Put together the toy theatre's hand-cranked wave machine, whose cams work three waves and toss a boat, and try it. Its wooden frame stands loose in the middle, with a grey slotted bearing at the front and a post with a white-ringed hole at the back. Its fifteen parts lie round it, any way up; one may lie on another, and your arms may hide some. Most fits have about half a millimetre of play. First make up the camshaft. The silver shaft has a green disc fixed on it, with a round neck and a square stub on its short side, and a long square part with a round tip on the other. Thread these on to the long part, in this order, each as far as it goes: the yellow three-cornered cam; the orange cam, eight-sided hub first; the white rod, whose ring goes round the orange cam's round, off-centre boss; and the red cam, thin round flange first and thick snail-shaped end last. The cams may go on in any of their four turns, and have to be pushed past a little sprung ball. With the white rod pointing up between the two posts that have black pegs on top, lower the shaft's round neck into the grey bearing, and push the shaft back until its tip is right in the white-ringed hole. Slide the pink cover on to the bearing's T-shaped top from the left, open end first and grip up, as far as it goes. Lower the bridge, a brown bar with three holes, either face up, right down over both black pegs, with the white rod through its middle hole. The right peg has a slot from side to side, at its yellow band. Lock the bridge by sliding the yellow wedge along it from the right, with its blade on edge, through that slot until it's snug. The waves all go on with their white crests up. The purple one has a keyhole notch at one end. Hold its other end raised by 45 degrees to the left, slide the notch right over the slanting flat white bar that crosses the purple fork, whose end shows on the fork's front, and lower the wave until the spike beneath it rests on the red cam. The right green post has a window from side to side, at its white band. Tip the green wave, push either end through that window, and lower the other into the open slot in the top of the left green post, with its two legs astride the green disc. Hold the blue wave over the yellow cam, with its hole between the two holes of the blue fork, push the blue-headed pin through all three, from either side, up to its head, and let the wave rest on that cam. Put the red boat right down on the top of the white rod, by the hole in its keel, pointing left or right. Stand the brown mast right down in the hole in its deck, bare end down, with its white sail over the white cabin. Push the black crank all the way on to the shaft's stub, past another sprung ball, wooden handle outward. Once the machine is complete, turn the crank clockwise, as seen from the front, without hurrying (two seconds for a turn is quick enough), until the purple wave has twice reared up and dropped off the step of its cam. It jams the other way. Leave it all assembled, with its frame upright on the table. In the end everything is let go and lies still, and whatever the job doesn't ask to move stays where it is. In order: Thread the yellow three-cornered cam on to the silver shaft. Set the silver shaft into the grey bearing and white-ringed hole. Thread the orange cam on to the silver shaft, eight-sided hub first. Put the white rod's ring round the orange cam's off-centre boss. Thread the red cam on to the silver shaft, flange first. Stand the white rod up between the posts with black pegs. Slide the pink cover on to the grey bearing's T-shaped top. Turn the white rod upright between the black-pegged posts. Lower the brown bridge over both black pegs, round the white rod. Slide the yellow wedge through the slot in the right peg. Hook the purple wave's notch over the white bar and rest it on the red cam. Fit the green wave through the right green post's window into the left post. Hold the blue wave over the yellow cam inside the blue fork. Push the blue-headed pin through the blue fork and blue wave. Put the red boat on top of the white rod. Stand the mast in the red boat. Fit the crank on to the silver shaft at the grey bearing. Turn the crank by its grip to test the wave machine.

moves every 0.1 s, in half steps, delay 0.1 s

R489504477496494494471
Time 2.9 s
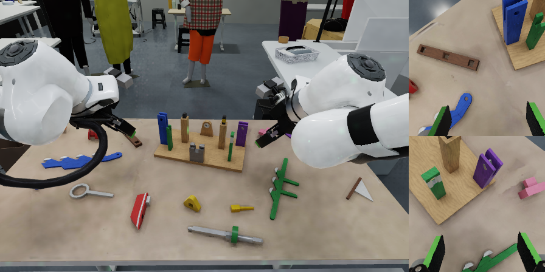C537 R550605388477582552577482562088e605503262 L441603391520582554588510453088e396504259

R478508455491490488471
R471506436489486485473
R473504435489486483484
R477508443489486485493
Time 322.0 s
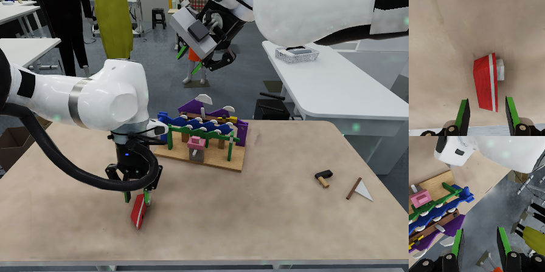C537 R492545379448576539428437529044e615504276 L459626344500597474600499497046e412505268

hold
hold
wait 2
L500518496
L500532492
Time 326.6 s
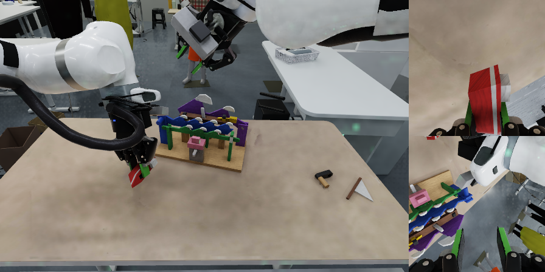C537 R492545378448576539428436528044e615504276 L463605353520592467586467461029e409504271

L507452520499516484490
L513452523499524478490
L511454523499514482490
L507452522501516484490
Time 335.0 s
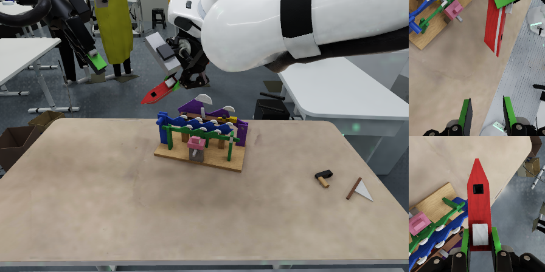C537 R482562388450580534440440553027e598504283 L436551379556579475547444432041e400505281

R507508510488510503490 L500532504502488500500
R513512515486516503490 L519562521502482500500
R521518525484518503490 L513576523502478500500
R519516523484518503490 L521564517504478500500
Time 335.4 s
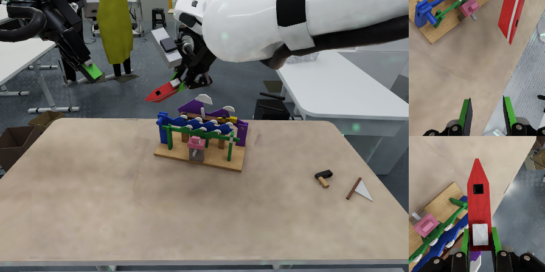C537 R485564391451581532446443563027e597504284 L436559381558579481554445436041e402504277

R517514519482518503490 L535554520504478502500
R519516521482518503490 L543560522502476500500
R509508514490510501490 L525540513502486500500
R509510514490510501490 L523538513502486500500
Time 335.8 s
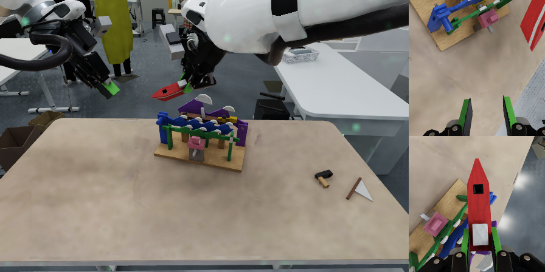C537 R489567395453584528457450575027e594505285 L443570385560580491563446444041e404504273

R513512515486516501490 L531540516502482500500
R521516523484520501490 L545560520504478498500
R511510515490512501490 L529542512502484498500
R507510510490510501490 L523534513502484500500
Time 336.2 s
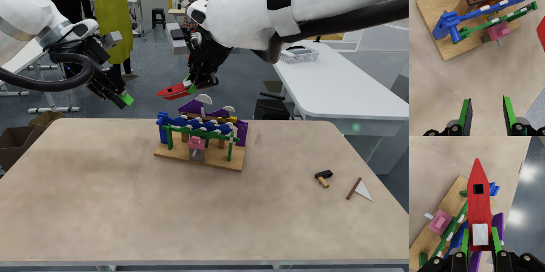C537 R492570398455585525467457584027e592505287 L450581389561579500570446453041e405504273

R513512517486516501490 L529540518502482498500
R521516525484520501490 L545560522502478498500
R511510515490512499490 L529542514502486498500
R515512515486516501490 L523532517502486498500
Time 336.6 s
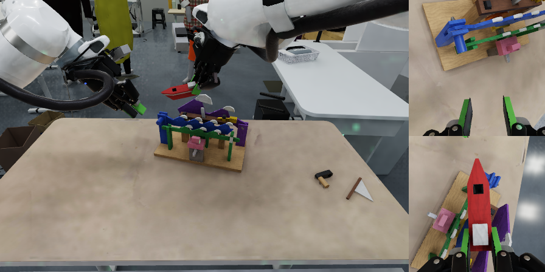C537 R495572402456587522477465591027e589506289 L457590393561579508575446461041e406504274

R523518523480526501490 L527538517502482498500
R532524538476530501490 L523538511502488498500
R526522533476530501490 L510516503
R525520529478530499490 L492492502
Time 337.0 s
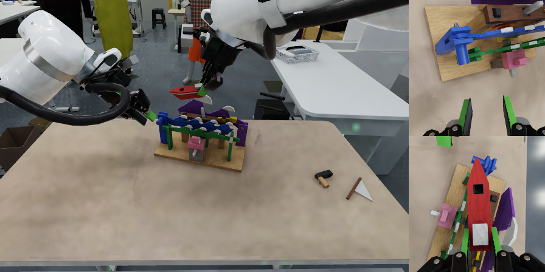C537 R501577407459590517498481598027e585508292 L460595395561578513577445467041e406504276

R528520531478530499490 L496498498
R527524529478528499490 L500502498
R523522525482524499490 L498502498
R515516517486518497490
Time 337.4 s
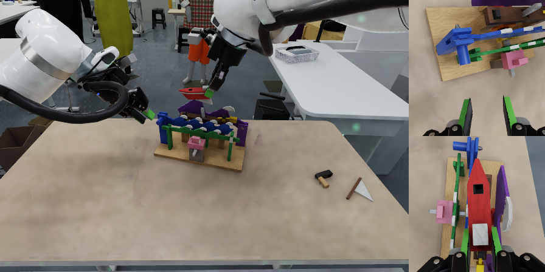C537 R506581412462592512516494599027e581510296 L460594395562578513576445467041e406504276

R506514506492510500490
R504516504496506500490
R504518502
R502516502
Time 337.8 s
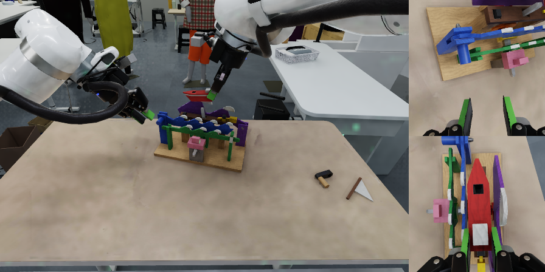C537 R508584414463593510523499597027e579512298 L460594395561578513577445467041e406504275

R502516502500502500490
R502516502
R502516502498502500490
R500508502
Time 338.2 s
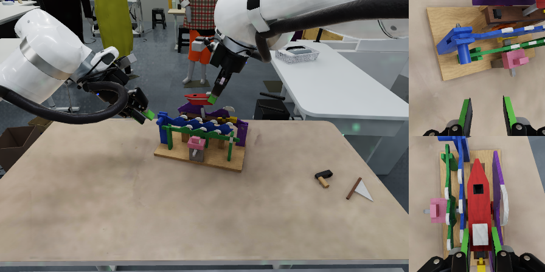C537 R509587414464593510525500597027e579512298 L460594395561578513577445467041e406504275

hold
hold
hold
hold
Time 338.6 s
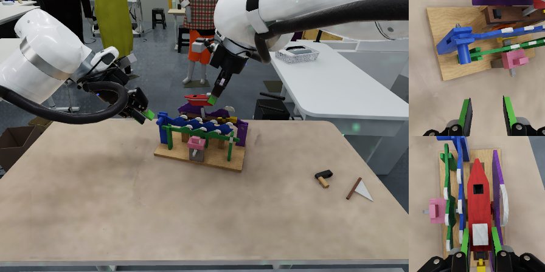C537 R508588414464593509525500597027e578512299 L460594395562578513577445467041e406504275

hold
R500504500
R502508500
R502510500
R502512500
R502512500
R502516498
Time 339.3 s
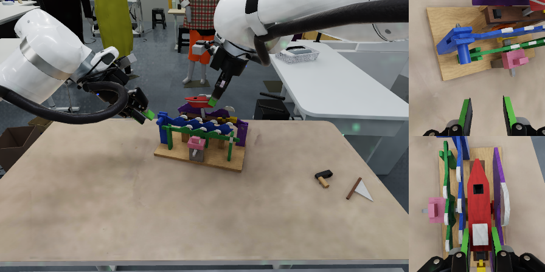C537 R509590414464593509525500597027e578512299 L460594395562578513577445467041e406504275

R500512500
R500512500
R500512500
R502510500
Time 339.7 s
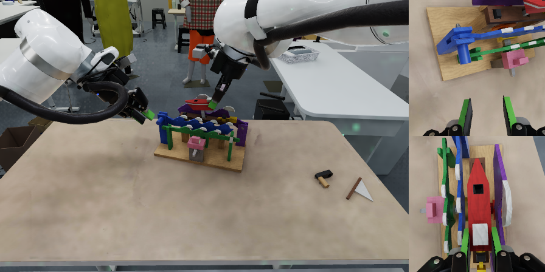C537 R509593414464593509525500597027e578513299 L460594395562578513577445467041e406504275

R500512500
R500512500
R500512500
R502512500
